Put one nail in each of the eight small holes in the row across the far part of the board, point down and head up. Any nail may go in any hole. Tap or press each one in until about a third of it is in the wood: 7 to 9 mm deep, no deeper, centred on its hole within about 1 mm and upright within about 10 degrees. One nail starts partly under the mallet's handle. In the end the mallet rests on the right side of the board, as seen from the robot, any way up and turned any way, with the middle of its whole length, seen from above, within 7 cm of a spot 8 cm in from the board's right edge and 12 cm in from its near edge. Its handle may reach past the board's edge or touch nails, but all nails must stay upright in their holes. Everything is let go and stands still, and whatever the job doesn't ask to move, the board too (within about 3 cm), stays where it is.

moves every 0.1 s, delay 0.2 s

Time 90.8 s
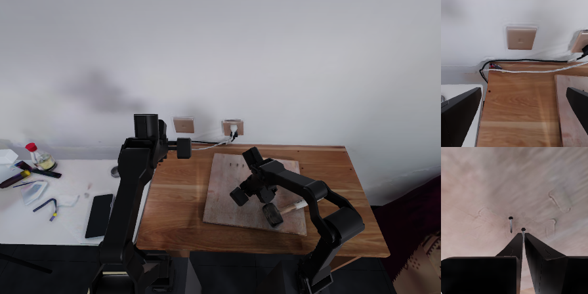C551 R527701360475593527430502428002 L455642370501564577600500498086

R519476516525465484500
R520480516525466481500
R520482516526466479500
R520486516526468476500
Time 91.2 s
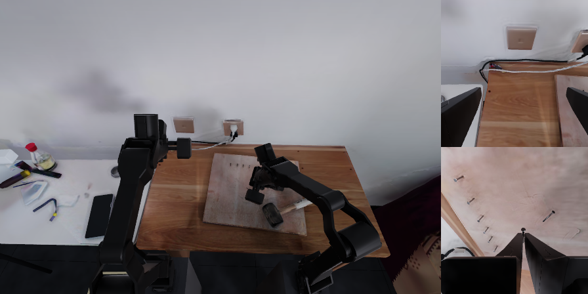C551 R534692366475587542474536410002 L455642370501564577600500498086

R520489516526469474500
R520494516525471471500
R520497516525473469500
R519503515524474467500
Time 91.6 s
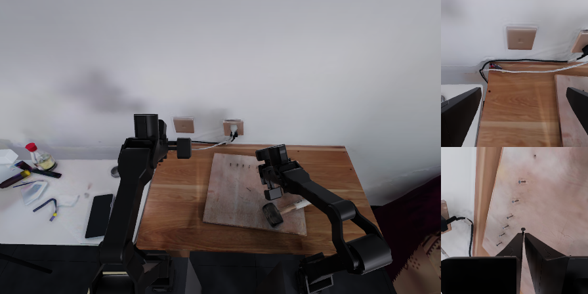C551 R542687372478577559530563429002 L455642370501564577600500498086

R520505516524475466500
R520510515523477464500
R520512516523479462500
R519515515521482462500
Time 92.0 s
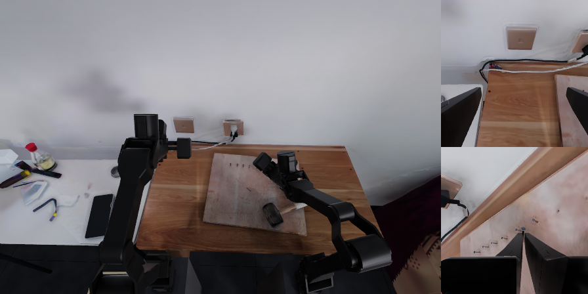C551 R549689378484564575579554470002 L455642370501564577600500498086

R519516514520485463500
R513516510514490472500
R509515507509494481500
R505510504505497492500
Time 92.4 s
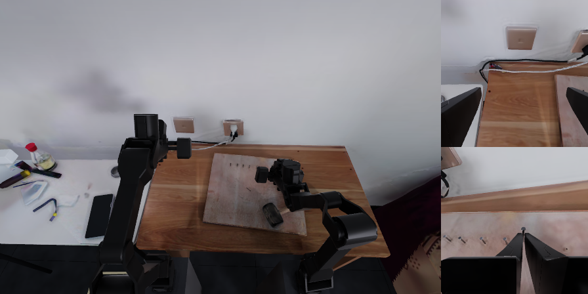C551 R555696382491549587599511504002 L455642370501564577600500498086

R502507502
hold
hold
R500498501
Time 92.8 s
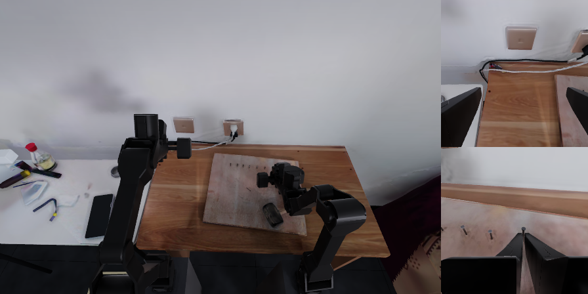C551 R557700383492545589600499509002 L455642370501564577600500498086

R500498501
R500498501
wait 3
R500501500
R501504499
R501505499
R500505499
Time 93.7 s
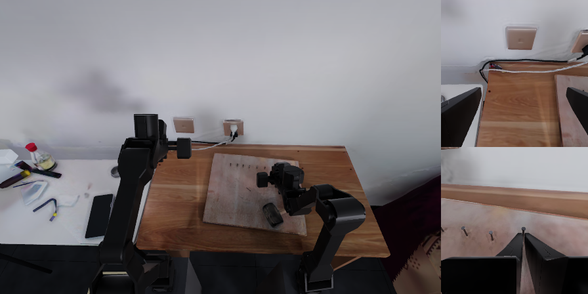C551 R557700383492544589600499509002 L455642370501564577600500498086

R500504500
R500504500
R500505500
R500504500
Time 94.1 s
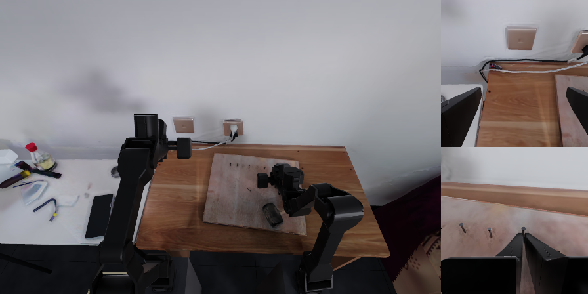C551 R557701383492544589600499509002 L455642370501564577600500498086

R501502499
R501502499
R500502499
hold
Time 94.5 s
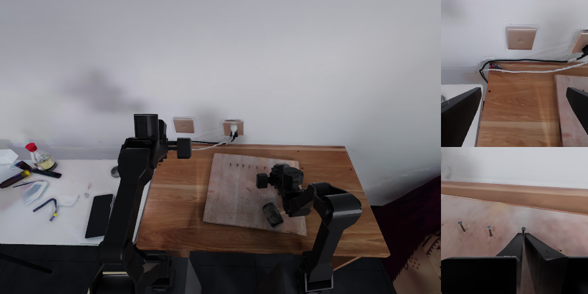C551 R557702384492544589600499509002 L455642370501564577600500498086

hold
R500501500499500500514
R500502500499501500508
R500491502
R501478504
R499479506
R499486507
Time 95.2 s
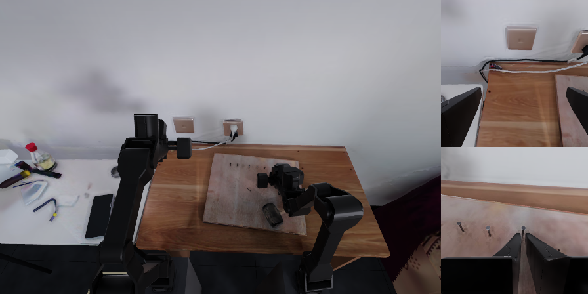C551 R557701384493545589600499508007 L455642370501564577600500498086

R499494504500500500493
R499499502500500500492
R500503501
R499503501
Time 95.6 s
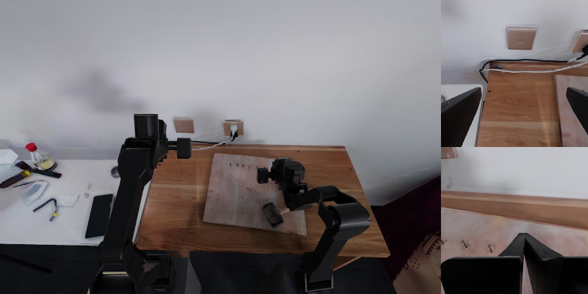C551 R557696386493546589600499508000 L455642370501564577600500498086

R500504499
R500505498
R500511496
R500516494
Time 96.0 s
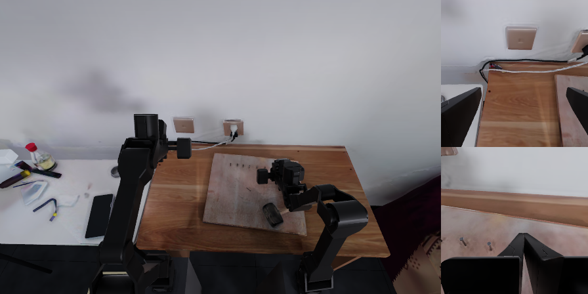C551 R557698386493545589600499508000 L455642370501564577600500498086

R501520493
R501524492
R500517494
R500512495
